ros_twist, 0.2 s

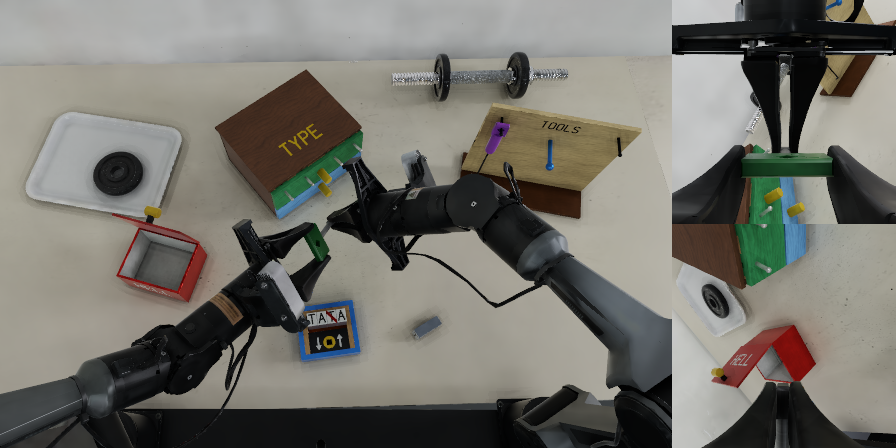R 277 -22 212, 23 69 -68, -65 -41 -64, 7. L 230 19 234, 68 -70 -24, -64 -41 -65, 46. Camera -1 -4 865, 38 -2 -92, -3 -100 1

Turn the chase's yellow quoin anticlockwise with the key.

right_twist: {linear: {x: 0.002, y: 0.000, z: 0.000}, angular: {x: 0.00, y: 0.00, z: 0.00}}
right_gripper: {position: 0.000}
left_twist: {linear: {x: -0.001, y: 0.001, z: -0.007}, angular: {x: 0.00, y: 0.01, z: -0.01}}
left_gripper: {position: 0.036}
